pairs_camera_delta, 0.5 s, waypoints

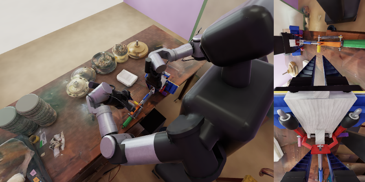R 114 -6 1031, 4 52 85, 79 51 -35, 46. L -37 69 910, 56 21 80, -50 86 12, 24. Camera 910, 0 -53 -85

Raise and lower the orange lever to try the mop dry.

R: position x=+1 y=+8 z=+10 rotation rx=-0.1 ry=+0.0 rz=-0.1 grip=-45 | L: position x=+0 y=+0 z=+0 rotation rx=+0.1 ry=+0.0 rz=+0.0 grip=+2
